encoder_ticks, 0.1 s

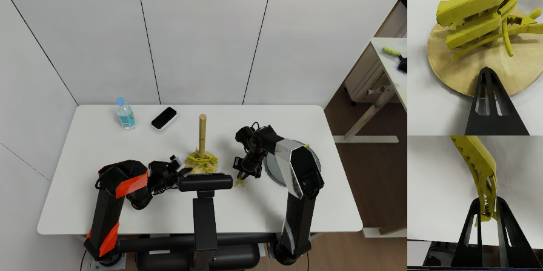R joints 27 109 -78 58 14 43, 242 -165 39, -17 24 -96, -32 -93 -17, 13. L joints -43 118 -18 -82 -12 8, 285 37 15, 54 -76 -37, -82 -57 -2, 0. Camera -151 5 953, 54 -2 -84, -1 -100 2
2360,3287,1157,2704,2211,2542,13,1555,3389,1845,1115,1914,2137,0

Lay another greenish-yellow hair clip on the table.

2365,3298,1215,2637,2214,2534,0,1556,3404,1853,1140,1915,2139,0
